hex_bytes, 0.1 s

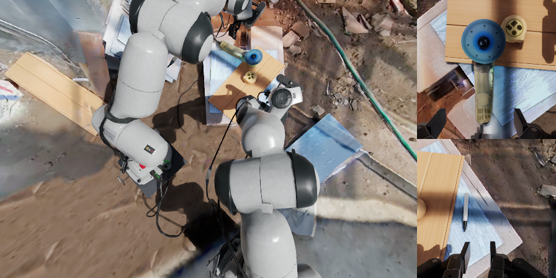R 347 944 436, 29 87 40, 82 -1 -57, 30. L 157 875 776, 11 99 4, -59 10 -80, 90. Camera 1199, 0 97 24, 100 0 0

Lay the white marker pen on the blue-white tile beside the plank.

7FA802805800800800AA180080080080080080000F
